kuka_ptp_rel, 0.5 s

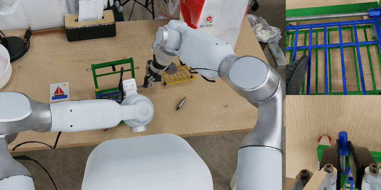R joints 44 72 -101 51 -125 9 60, 686 -97 71, 14 30 -94, -98 -8 -17, 9. L joints -37 -76 83 -92 -142 -10 -70, 620 -8 72, 69 8 -72, 11 -99 -1, 80. Camera -122 22 1037, 62 -8 -78, -13 -99 0

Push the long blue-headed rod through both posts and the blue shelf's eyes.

R: PTP_REL {A1 -0.48, A2 0.66, A3 1.59, A4 0.18, A5 -1.24, A6 1.16, A7 -0.16}
R: GRIP(0.0)
L: PTP_REL {A1 -1.02, A2 -0.29, A3 1.25, A4 0.03, A5 -1.14, A6 -0.53, A7 0.94}
L: GRIP(39.8)
